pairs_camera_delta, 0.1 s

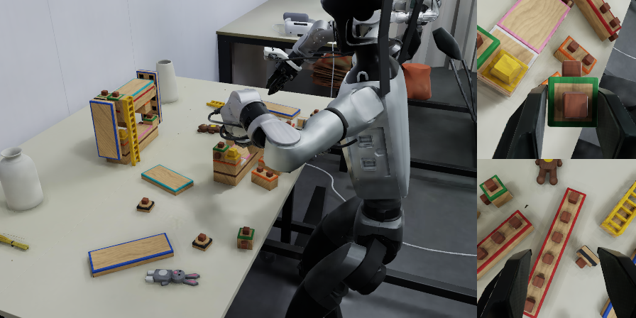R 95 -209 1403, -63 68 37, -2 -49 87, 47. L 33 -43 1111, 19 27 94, 94 -33 -10, 31. Camera 638, 0 -87 -49

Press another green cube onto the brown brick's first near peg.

R: rotation rx=+0.0 ry=+0.0 rz=+0.0 grip=-1 | L: position x=+9 y=-25 z=+66 rotation rx=-4.0 ry=+7.6 rz=+12.0 grip=-31
